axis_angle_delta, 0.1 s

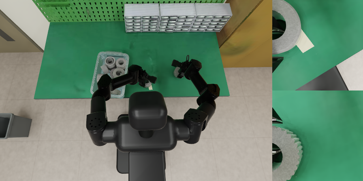R 515 -370 32, 6 14 -99, 92 -39 0, 47. L 432 -51 29, -13 -25 -96, -87 48 0, 45. Camera -34 40 1261, 32 0 -95, -3 -100 -1

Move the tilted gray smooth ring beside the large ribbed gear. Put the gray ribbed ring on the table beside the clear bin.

right position: 0.0 0.0 0.0; gripper: 4.9
left position: 0.0 0.0 0.0; rotation: -0.54 -0.20 -0.82 0.2; gripper: 4.6
